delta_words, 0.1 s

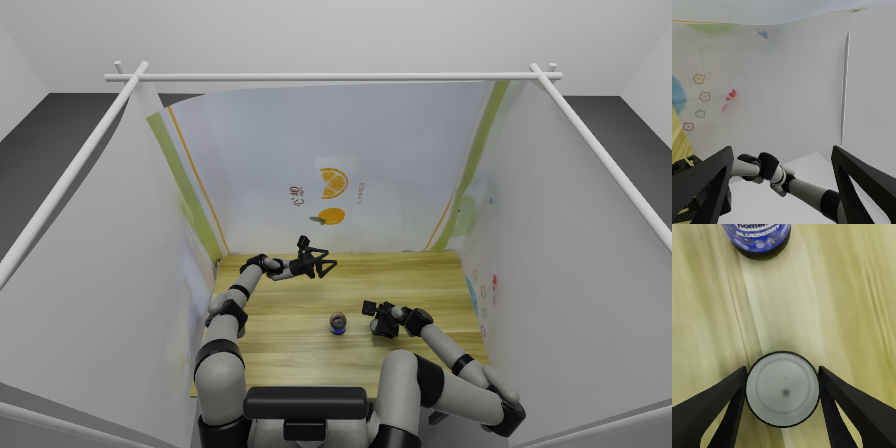R 145 1150 477, -44 89 9, 21 0 98, 55. L -19 950 625, 93 -36 7, -35 -93 -12, 77. Camera 1189, 0 78 63, 100 0 0

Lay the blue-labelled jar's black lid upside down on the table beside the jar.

R left 4 down 17 away 2 ccw 1 tipleft 1 close 5 L right 2 up 2 tipaway 0 open 1
